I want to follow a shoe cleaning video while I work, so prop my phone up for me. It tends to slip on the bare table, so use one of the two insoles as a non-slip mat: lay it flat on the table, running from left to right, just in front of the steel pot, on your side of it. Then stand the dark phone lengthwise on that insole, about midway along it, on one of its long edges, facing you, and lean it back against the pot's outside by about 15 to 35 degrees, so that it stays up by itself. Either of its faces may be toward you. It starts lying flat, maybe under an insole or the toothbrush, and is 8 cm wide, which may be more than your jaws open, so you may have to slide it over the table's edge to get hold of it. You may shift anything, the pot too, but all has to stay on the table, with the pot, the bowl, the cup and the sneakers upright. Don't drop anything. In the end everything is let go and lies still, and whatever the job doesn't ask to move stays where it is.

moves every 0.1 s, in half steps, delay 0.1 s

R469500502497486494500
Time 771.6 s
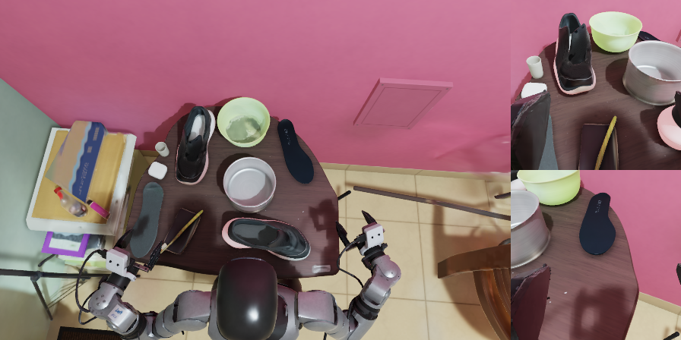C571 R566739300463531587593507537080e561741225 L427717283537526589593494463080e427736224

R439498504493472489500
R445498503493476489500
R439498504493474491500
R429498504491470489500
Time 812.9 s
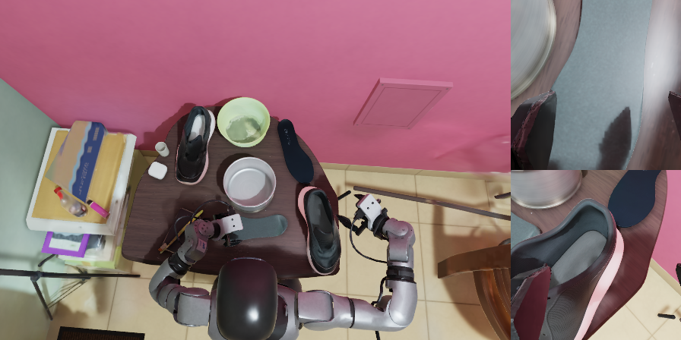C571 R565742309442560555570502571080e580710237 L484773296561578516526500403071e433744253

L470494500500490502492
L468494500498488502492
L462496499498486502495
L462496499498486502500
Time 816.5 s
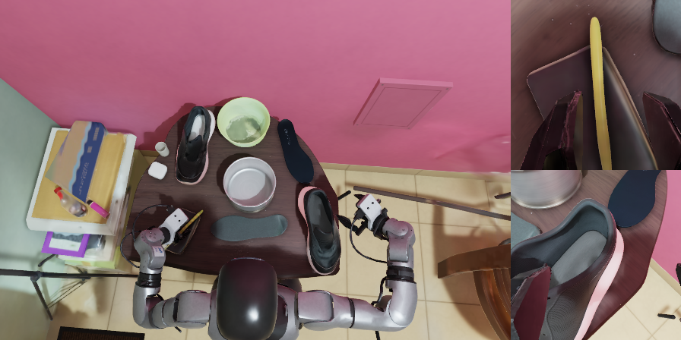C571 R565742309442560555570502571080e580710237 L441773300544581540568499427038e426738236

L480500499498494502500
L482502500498494502500
L482502500498494502500
L480502499
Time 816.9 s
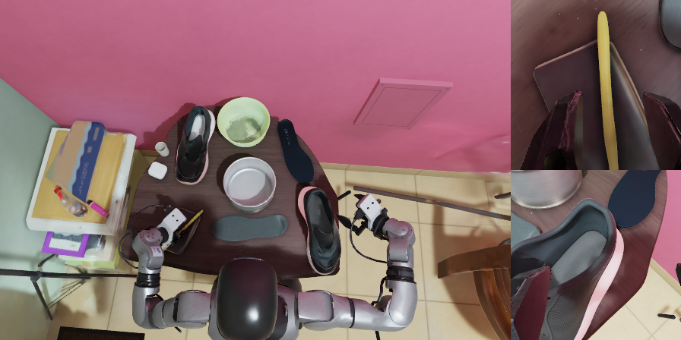C571 R565742309442560555570502571080e580710237 L440773300543581541569500428038e425738236

L480502499
L482500500500496502500
L486498500
L488498498
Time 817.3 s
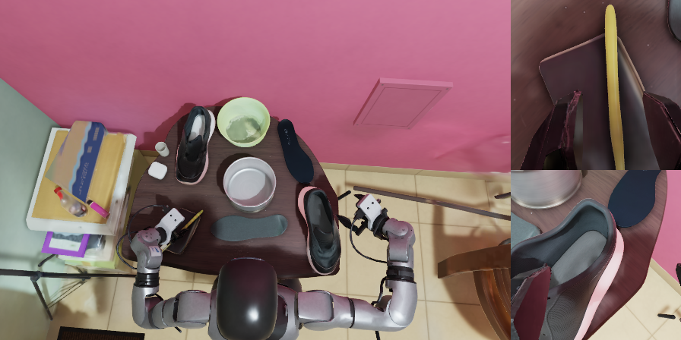C571 R565742309442560555570502571080e580710237 L438774300542581541570500429038e425738236

L490500497
L490500497
L490500497
L492500497
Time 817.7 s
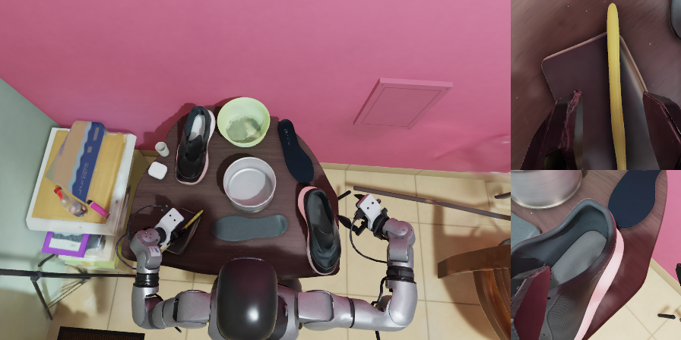C571 R565742309442560555570502571080e580710237 L437773300542581541571500429038e425738236

L496500499
hold
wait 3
L500504498500498500493
L503510496500498500493
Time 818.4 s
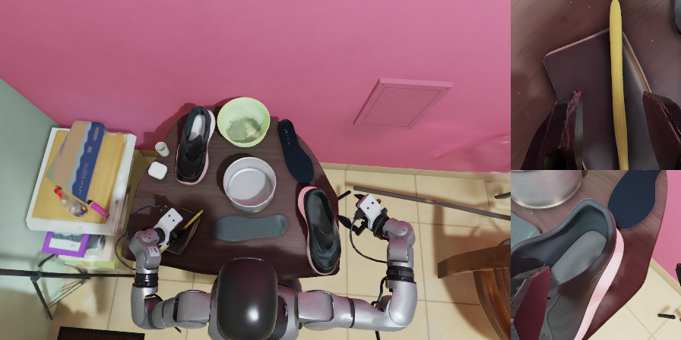C571 R565742309442560555570502571080e580710237 L437774300541581541571500430036e425738236

L505514495
L506516497
L507516495
L505516495
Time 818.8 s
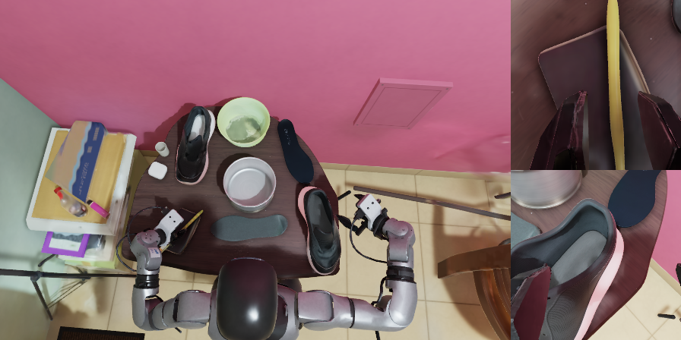C571 R565742309442560555570502571080e580710237 L437775299542581542572499430031e426738235

L503514494498498500500
L503514496
L503512496
L503514496
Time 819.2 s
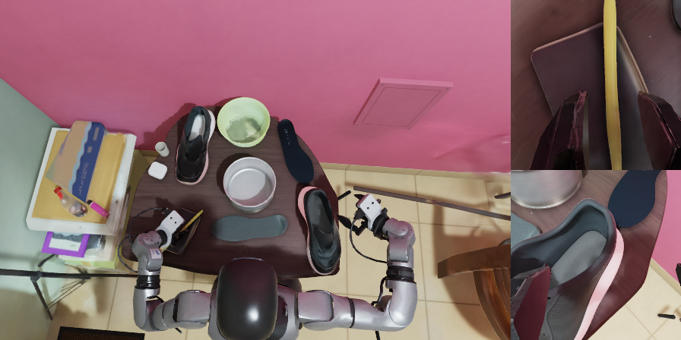C571 R565742309442560555570502571080e580710237 L438777299542581541572499431031e426739234

L503514496
L503514496
L503514496
L503516496
